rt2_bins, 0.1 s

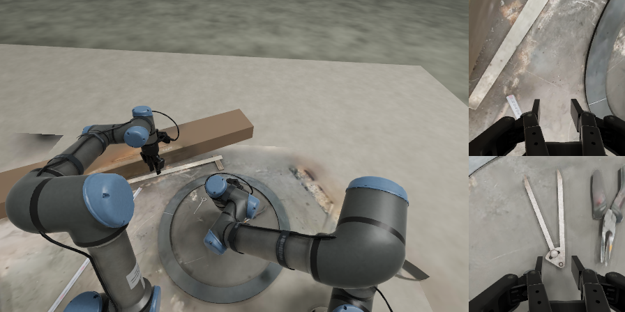R 429 -12 59, 22 -15 -96, -58 -82 0, 37. L 572 356 143, -22 0 -97, -48 -87 11, 40. Camera -44 -27 977, 66 0 -75, 4 -100 3

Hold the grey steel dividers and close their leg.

0 128 128 128 128 128 128 147 133 90 120 132 130 125 139
